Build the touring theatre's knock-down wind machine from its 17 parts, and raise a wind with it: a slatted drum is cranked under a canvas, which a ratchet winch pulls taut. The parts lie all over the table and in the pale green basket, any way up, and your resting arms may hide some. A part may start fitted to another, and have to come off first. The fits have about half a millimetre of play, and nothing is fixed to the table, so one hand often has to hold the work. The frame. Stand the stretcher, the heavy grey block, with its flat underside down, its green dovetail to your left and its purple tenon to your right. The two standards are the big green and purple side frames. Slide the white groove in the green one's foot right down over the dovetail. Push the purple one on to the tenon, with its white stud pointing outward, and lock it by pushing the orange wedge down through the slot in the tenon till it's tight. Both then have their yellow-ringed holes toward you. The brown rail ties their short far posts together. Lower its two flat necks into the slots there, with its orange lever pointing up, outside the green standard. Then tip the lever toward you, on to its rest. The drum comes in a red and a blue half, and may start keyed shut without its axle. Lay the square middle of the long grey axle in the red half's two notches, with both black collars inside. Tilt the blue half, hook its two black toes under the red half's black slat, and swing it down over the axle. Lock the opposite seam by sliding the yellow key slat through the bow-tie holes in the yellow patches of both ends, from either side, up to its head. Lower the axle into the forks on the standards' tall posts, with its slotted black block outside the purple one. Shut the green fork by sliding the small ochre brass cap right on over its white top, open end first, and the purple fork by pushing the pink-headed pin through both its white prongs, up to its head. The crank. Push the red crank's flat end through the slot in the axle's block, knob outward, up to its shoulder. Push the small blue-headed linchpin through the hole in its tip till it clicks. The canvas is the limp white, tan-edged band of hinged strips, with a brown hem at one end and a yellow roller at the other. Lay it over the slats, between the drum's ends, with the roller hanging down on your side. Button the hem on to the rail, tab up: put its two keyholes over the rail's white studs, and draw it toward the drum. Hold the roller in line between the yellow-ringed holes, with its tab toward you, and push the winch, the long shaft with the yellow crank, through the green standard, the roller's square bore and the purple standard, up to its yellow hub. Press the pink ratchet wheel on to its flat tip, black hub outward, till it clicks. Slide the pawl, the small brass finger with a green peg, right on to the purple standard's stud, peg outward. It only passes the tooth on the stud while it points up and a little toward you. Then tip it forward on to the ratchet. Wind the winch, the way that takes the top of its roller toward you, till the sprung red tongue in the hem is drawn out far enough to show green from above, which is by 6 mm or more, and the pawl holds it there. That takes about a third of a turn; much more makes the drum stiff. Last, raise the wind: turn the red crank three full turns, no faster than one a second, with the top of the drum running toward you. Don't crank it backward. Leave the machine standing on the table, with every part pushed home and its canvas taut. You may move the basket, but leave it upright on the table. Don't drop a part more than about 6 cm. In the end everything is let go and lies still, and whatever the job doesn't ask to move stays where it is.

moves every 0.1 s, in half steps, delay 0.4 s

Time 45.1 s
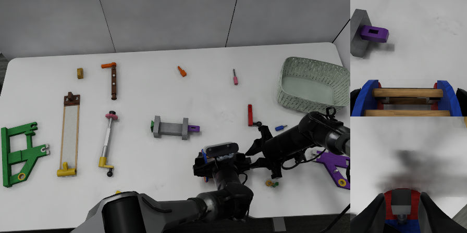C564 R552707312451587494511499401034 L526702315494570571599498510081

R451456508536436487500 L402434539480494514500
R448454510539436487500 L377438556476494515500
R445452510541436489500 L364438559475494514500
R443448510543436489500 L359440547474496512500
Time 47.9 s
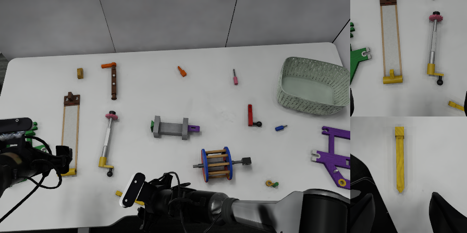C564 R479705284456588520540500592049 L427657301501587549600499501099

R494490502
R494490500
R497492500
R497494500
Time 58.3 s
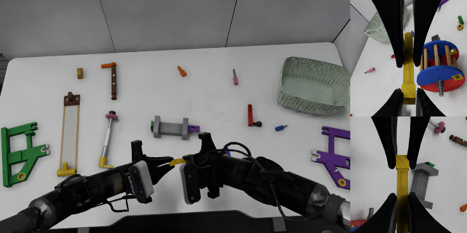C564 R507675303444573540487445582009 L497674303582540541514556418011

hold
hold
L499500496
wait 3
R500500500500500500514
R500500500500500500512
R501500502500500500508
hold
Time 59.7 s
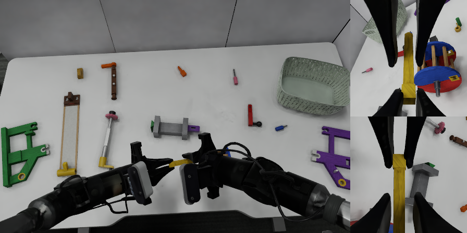C564 R506675303444573540487445582019 L497674302583539540515554417011

R538452470
R542450466
R532470475
R518490484
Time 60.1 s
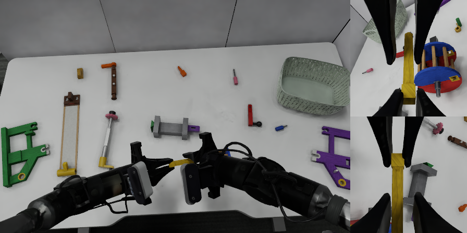C564 R507673302444572540487444582020 L497674302583539540514554417011

R517514498481518503527 L492554509483502504490
R524526506465538512527 L486606517465506509490
R529532506453552516514 L477640504446508504490
R532540504448556519500 L471646488435510498490
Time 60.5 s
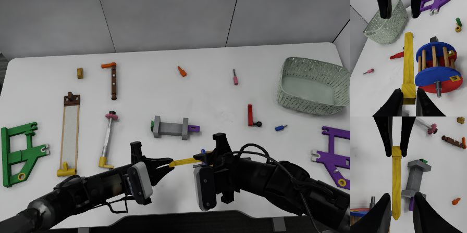C564 R513665298443571541488443581020 L497674302583539540514555418011

R533542501445558519500 L468628466429508488490
R533544501445558519500 L467612452426506482490
R531542500448558519500 L480564462450504482490
R530544498448558519500 L495524478474502488490
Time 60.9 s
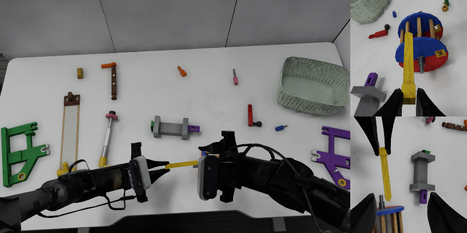C564 R516666300446573541513459590046 L492695304581552527510533406011

R531544497448558519500 L503502492492500494490
R530542495448560519500 L505498496496500495490
R529542494448560519500 L503498495
R529540494448560519500 L503498495
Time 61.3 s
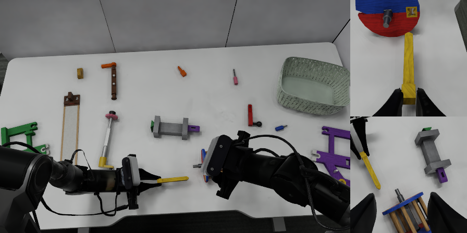C564 R520670301448576539543484589046 L487710299585552510509504401011

R529540494448560519500 L505500496
R528540492448560519500 L503500497
R526540491448560519500
R525540489448560519500
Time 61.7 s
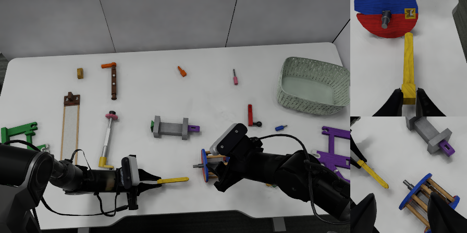C564 R524673302450579537570512570046 L488709299586551509509502400011

R525538489448560519500
R522538489448560519500
R522536489449558520500
R522536486449558520500
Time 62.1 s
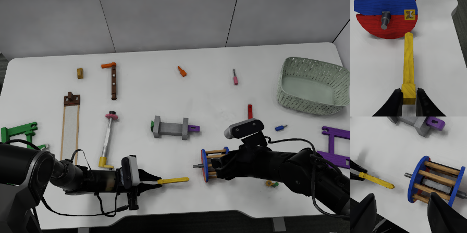C564 R527676303452581534586536536046 L488709299586550509509501400011

R522534486449560520500
R520534486449560520500
R520534486449560520500
R518532484449560520500
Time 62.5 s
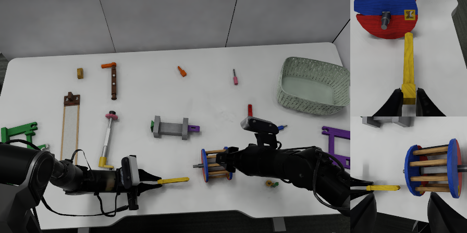C564 R531679304452582530584553490046 L488709299586550509510501400011

R518532484449560520500
R517530483447560522500
R515530484447560522500
R514528483449560523500
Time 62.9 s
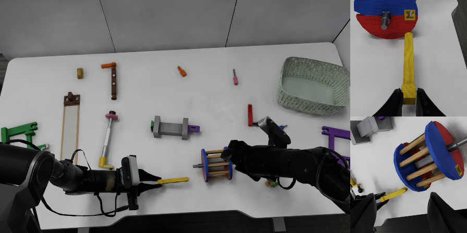C564 R533680304451582529569557455046 L488709299586550509510501400011

R514528483449558523500
R513526484449558523500
R508522482461538515500
R503520482474520507500
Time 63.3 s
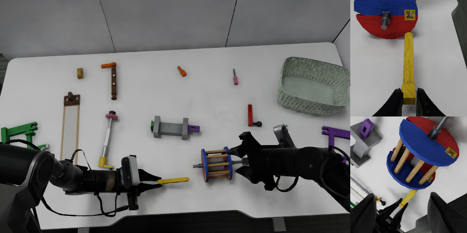C564 R536682305449582527535548419046 L488709299586550509510501400011

R501520480484504500500
R500520482487500500500
R500520482489498499500
R500520482489498499500
